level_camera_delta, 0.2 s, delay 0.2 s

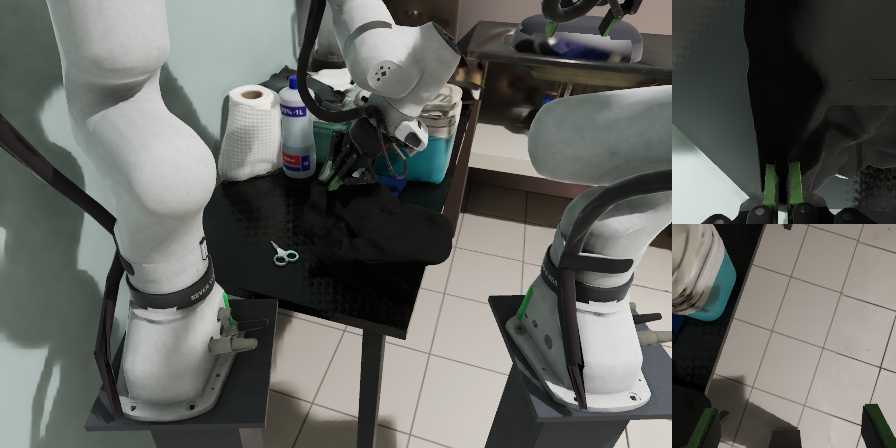R 423 219 885, -1 90 44, 100 0 2, 91. L -4 487 823, -52 84 14, 50 43 -75, 9. Camera 613, 0 58 81, 100 0 0

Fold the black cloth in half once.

L586485444505471512491
